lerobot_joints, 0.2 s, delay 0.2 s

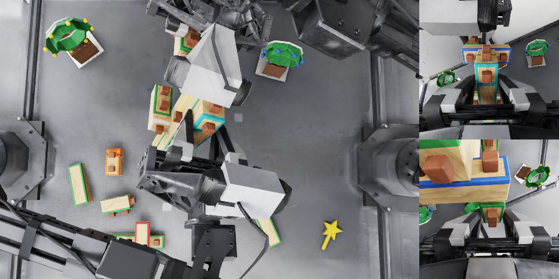R joints -22 16 -29 2 80 -101, 187 21 290, 9 37 -92, 16 91 38, 31. L joints -17 28 -31 64 107 -70, 56 -3 313, 90 4 -43, -15 -91 -38, 31. Camera -7 -11 712, 9 -1 -100, 2 -100 1
{"right_j1.pos": -22.1, "right_j2.pos": 16.3, "right_j3.pos": -28.6, "right_j4.pos": 1.9, "right_j5.pos": 79.6, "right_j6.pos": -101.2, "right_grip.pos": 55, "left_j1.pos": -16.5, "left_j2.pos": 27.9, "left_j3.pos": -30.8, "left_j4.pos": 64.3, "left_j5.pos": 107.4, "left_j6.pos": -70.0, "left_grip.pos": 55}

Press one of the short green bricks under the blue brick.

{"right_j1.pos": -21.7, "right_j2.pos": 16.1, "right_j3.pos": -28.3, "right_j4.pos": 1.6, "right_j5.pos": 79.8, "right_j6.pos": -100.8, "right_grip.pos": 0, "left_j1.pos": -16.4, "left_j2.pos": 28.0, "left_j3.pos": -30.8, "left_j4.pos": 64.6, "left_j5.pos": 107.7, "left_j6.pos": -70.0, "left_grip.pos": 0}
